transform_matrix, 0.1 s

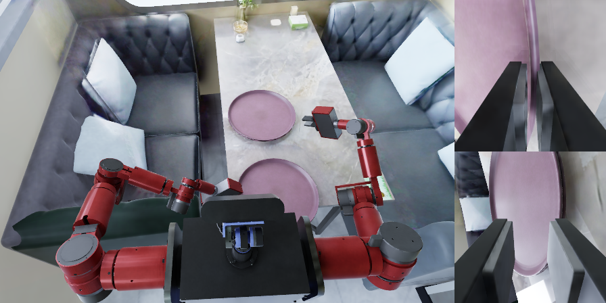R 647 -362 408, 60 60 -53, -30 -45 -84, 20. L 312 -14 321, 9 -62 -78, -10 77 -63, 5. Camera -151 31 1366, 56 -1 -83, -5 -100 -2
right matrix: 0.747 -0.295 0.595 0.647 -0.659 -0.448 0.605 -0.362 0.088 -0.844 -0.529 0.408; gripper: 0.020
left matrix: -0.991 -0.103 0.086 0.312 -0.134 0.771 -0.622 -0.014 -0.003 -0.628 -0.778 0.321; gripper: 0.005

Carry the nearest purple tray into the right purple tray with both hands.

right matrix: 0.748 -0.302 0.591 0.637 -0.659 -0.450 0.603 -0.367 0.084 -0.840 -0.536 0.406
left matrix: -0.989 -0.120 0.091 0.312 -0.151 0.769 -0.621 -0.020 0.005 -0.628 -0.778 0.323; gripper: 0.000
